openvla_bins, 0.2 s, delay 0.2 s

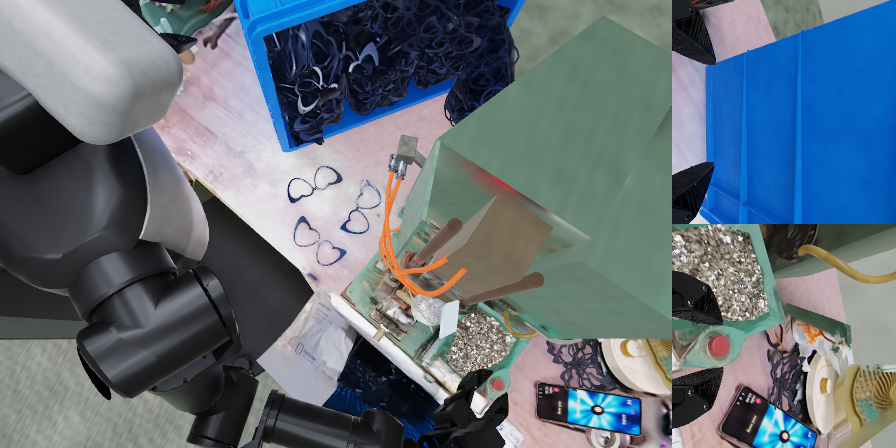R 323 324 926, 71 -33 63, 53 83 -17, 43. L -288 -410 932, 77 -12 63, 34 91 -23, 92. Camera 1059, 0 -24 -97

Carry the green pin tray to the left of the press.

105 145 113 128 127 130 0 128 128 128 128 128 128 255
